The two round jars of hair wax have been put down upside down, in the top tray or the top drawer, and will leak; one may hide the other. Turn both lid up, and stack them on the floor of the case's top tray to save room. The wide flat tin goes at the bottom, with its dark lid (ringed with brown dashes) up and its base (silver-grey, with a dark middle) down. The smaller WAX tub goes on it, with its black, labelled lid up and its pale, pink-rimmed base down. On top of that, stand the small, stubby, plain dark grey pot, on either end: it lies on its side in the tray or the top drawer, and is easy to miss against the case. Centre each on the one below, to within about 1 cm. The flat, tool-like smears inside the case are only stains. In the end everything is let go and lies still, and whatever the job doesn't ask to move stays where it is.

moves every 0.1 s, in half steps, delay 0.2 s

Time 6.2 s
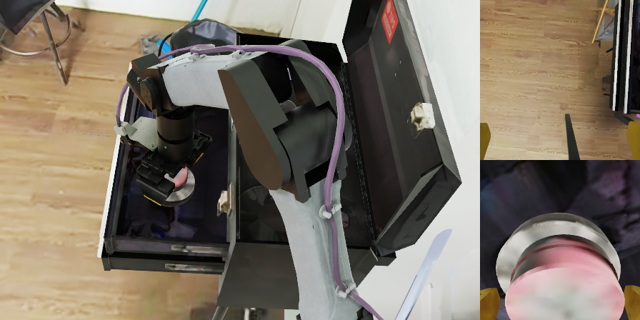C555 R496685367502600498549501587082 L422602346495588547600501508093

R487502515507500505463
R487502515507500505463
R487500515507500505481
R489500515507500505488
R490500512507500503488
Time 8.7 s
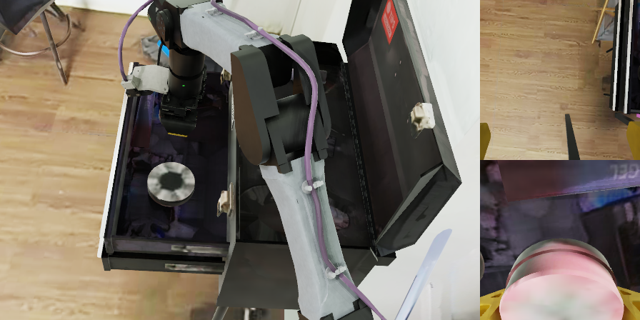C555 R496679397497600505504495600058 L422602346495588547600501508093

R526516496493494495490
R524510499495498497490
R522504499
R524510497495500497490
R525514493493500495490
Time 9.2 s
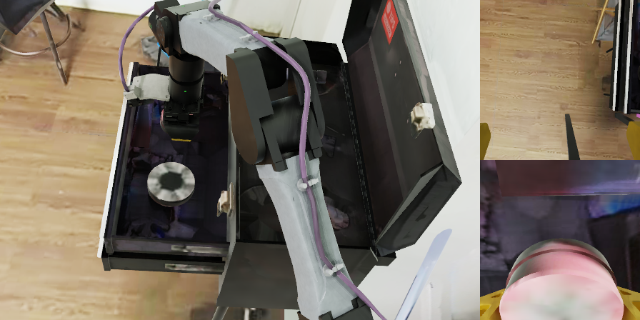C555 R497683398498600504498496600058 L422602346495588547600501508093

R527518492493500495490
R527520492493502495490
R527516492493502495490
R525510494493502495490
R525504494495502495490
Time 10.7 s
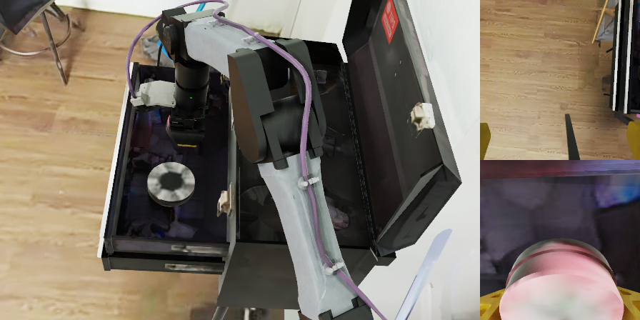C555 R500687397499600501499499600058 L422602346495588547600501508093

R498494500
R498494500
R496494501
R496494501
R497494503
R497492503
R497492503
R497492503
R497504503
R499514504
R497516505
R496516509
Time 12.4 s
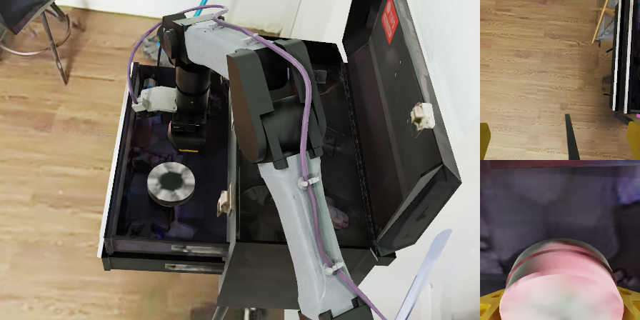C555 R500689396500600499498501600063 L422602346495588547600501508093

R496512509 L543528511494546510500
R497510507 L552532513494552511500
R497510505 L559538518496556509500
R498498502 L566544520496556509500
R498486502 L569546524496554509500
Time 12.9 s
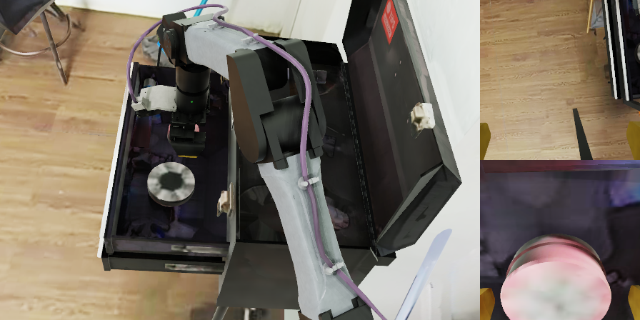C555 R500689397499600501498499600089 L428606347501590544599506487093

R500470500 L573550527497554507500
R500456500 L572556529497552507500
R503458493 L555548525499540504500
R504448491 L555548525499538504500
R506440490 L559550528498538502500
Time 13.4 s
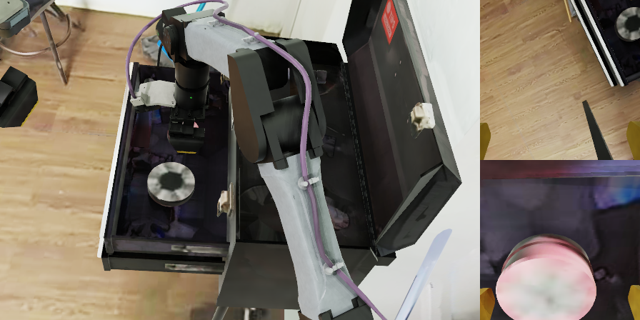C555 R499686398499600502498498600089 L442617350510593537588509453093

R505436493 L558548524498536502500
R500422492500504500500 L558556524497536503500
R498408492502508500500 L558560524498538502500
R498400492502510502500 L558558524498536502500
R499380494507520503500 L560564524497536503500
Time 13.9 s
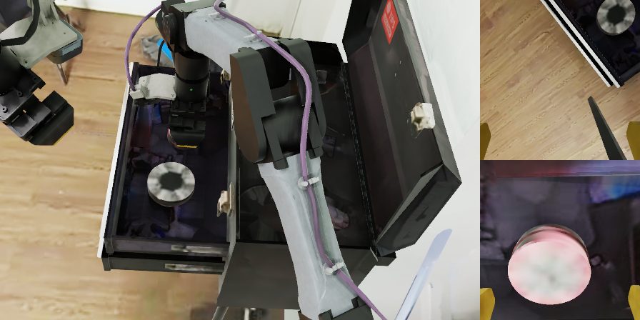C555 R500682398500600500499500600089 L451625353514594532577511437093

R498370492509526504500 L561566526496538501500
R498366490509532504500 L560570524496538501500
R508372490510534506500 L558576524496538501500
R518382488508536507500 L560578522496540501500
R527394484505536505500 L560576522496540499500
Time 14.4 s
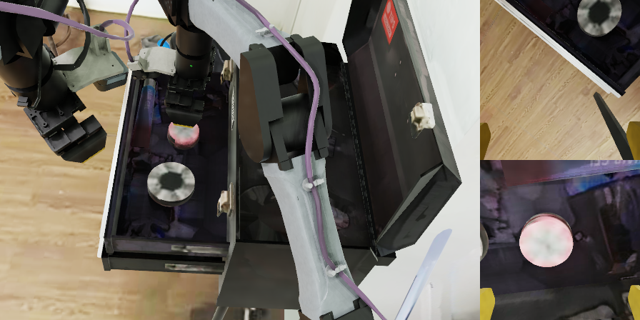C555 R499667400497600505510495599089 L461638358516595526562511422093

R541406489508538508500 L558578520496540499500
R554414494508540510500 L555580519494540499500
R569424497510540510500 L552580515494540499500
R579438507513540512500 L550584514492540500500
R582454509513540514500 L548586514492542500500
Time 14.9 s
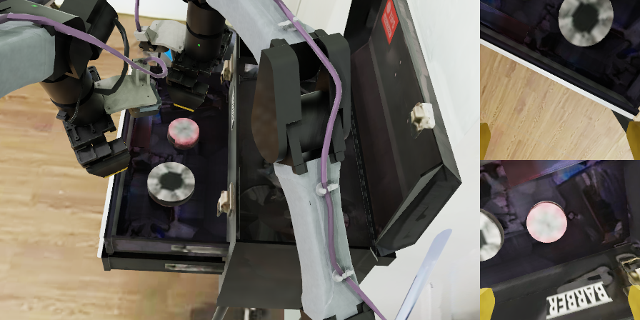C555 R503654398496600509529493595089 L470652362518597519543509410093

R572462513516536515500 L544578513494540499500
R571468517518536519500 L540576516494542499500
R563470519521536520500 L539566518494544499500
R553470517521532520500 L537556519495540497500
R541470520521528520500 L536546515495536497500
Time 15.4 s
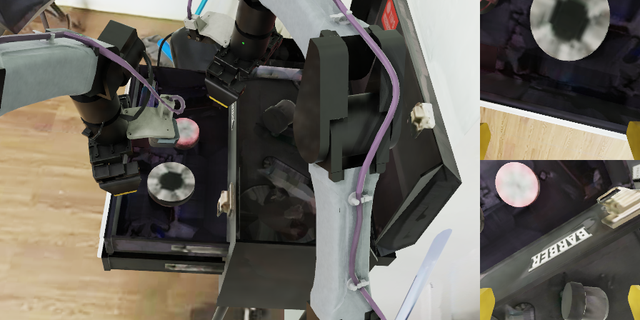C555 R523651398495599514552491585089 L476671365517598507520504402093

R527470519520524518500 L533536509495532497500
R517472515518518517500 L530528506495526497500
R507470513516512515500 L531522501497520495500
R500468510513508514500 L532518497497512495500
R496466509513506512500 L534514497497510495500
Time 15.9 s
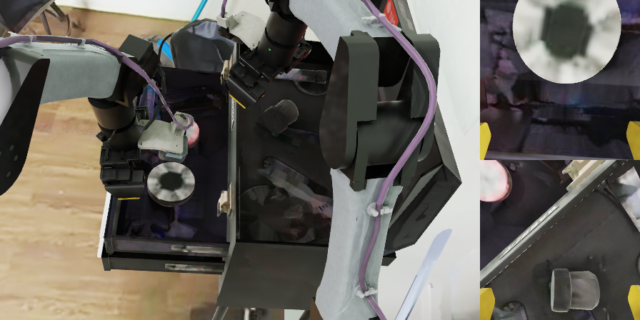C555 R530652400492598520563489577089 L480679368516599504505503400093

R495466505510506510500 L532514495495508495500
R497468505508504508500 L530514498495506495500
R497468505508504508500 L528514498495504495500
R499470504508504507500 L530514498495502495500
R501478504507502505500 L525510494495502495500
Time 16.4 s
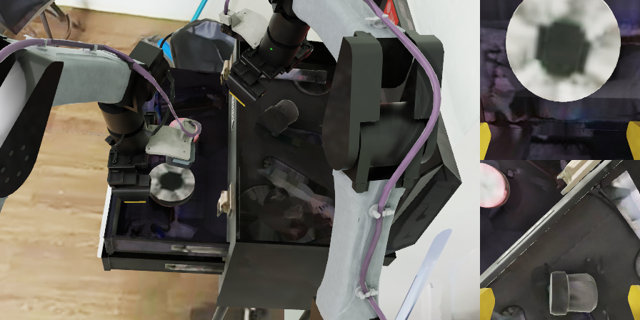C555 R530650400490597522565489575089 L483681368516599503501503400093

R500492502 L521506495495500495500
L515504495495500495500
R500510498 L513504495493500495500
R500508498 L513504495493500495500
R500506500 L513504495493498495500
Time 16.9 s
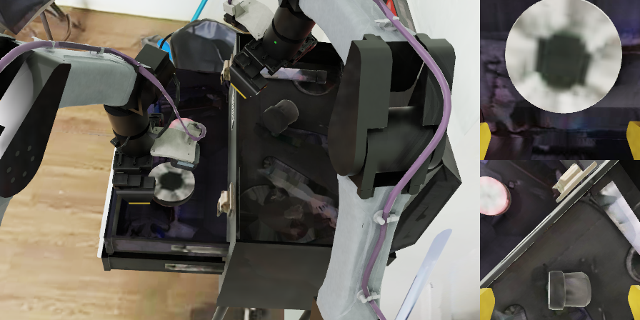C555 R530647401488596526566488574089 L485682368516599504500504400093

R500506500 L511504494495498495500
R500506500 L508504490495500497500
R500506500 L504502491
R500506500 L501504494
R500506500 L499504494
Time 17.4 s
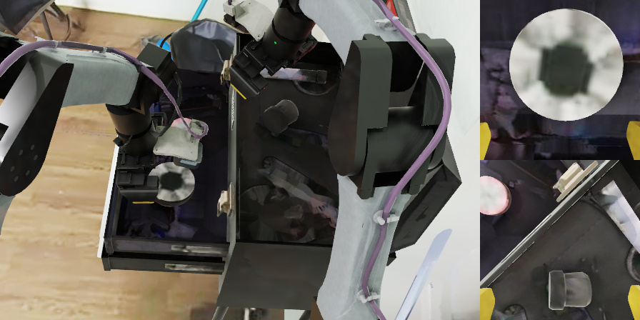C555 R530647401488596526566488574089 L486682368519598503500503400093

R500506500 L497504497
R500506500 L497502497
R500506500 L497500497
R500506500 L497500497
R500506500 L497500497
R500504500 L497500497
R500504500 L497500497
R500504500 L497500497
R500504500 L497500497
R500504500 L497500497
R500504500 L497500497
R500504500 L499506494497498503500
L500510492
L505514493
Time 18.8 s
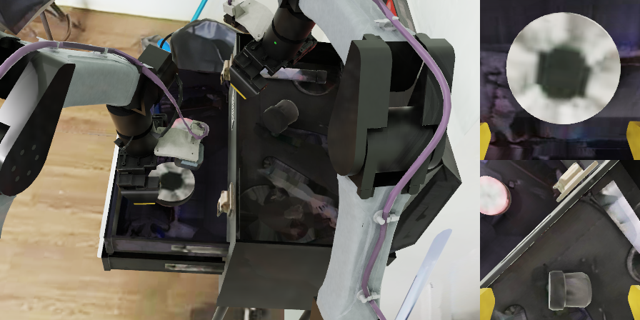C555 R530647401488596526566488574089 L487682368519598502500502400093

L507516494
L511518496
L516518499
L523522503
L528522508
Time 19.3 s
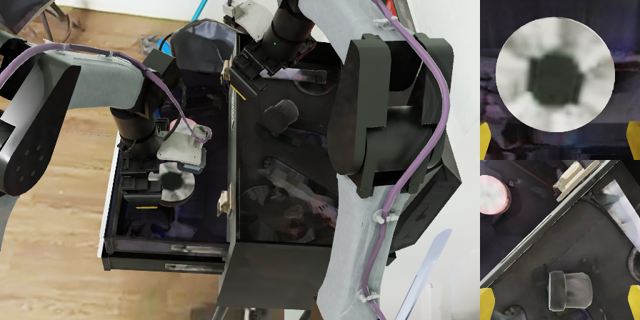C555 R530648401488596526566488574089 L488684366518598500500500400093

L527518512
L529514518506498499500
L526514517505500497500
L527512519507500496500
L525508519507500496500
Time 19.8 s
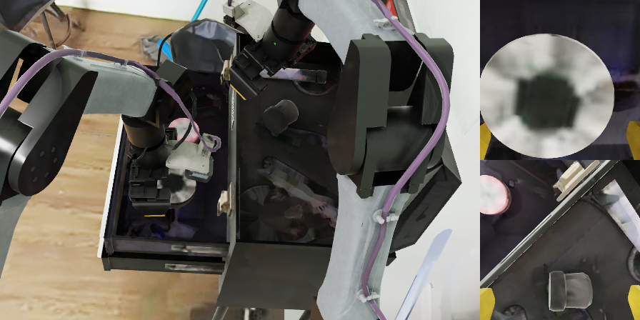C555 R530648401488596526566488574089 L491688365517599497501497400093

L525506521509500496500
L527506523509500496500
L524506524509500496500
L522504524509500496500
L518500525509498496500
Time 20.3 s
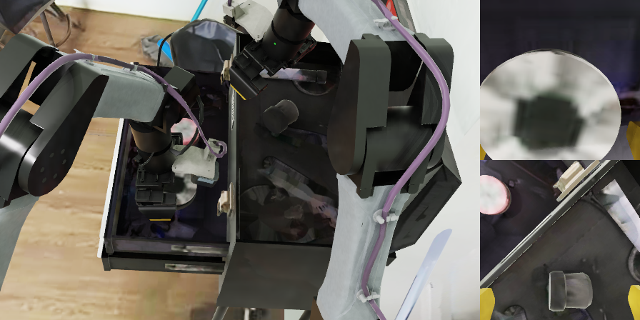C555 R530648401488596526566488574089 L494690364517599497500497400093

L516498525509498496500
L516498525509498496500
L514498526509500496500
L511498520507500496500
L507498515506500499500
